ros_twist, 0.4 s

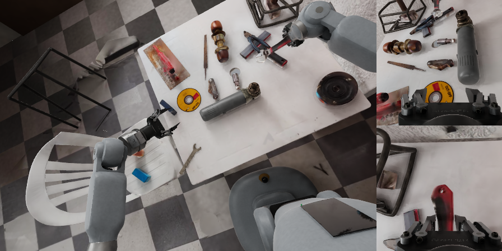R 679 -232 77, 38 -7 -92, -91 -23 -36, 32. L 487 314 169, 42 -64 -64, -90 -19 -39, 67. Camera 208 137 947, 27 16 -95, -26 -94 -23

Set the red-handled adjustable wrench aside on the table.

right_twist: {linear: {x: -0.231, y: -0.019, z: -0.042}, angular: {x: -0.23, y: -0.02, z: 0.68}}
right_gripper: {position: 0.000}
left_twist: {linear: {x: 0.000, y: 0.000, z: 0.000}, angular: {x: 0.00, y: 0.00, z: 0.00}}
left_gripper: {position: 0.066}
